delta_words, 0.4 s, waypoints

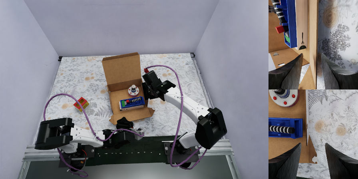R 95 777 439, -12 83 54, 97 -1 22, 48. L -61 863 304, 37 49 79, 14 81 -57, 36. Camera 913, 0 85 53, 100 1 0

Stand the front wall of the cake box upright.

R open 1 L right 5 down 6 near 2 tipnear 1 cw 2 tipleft 1 close 1
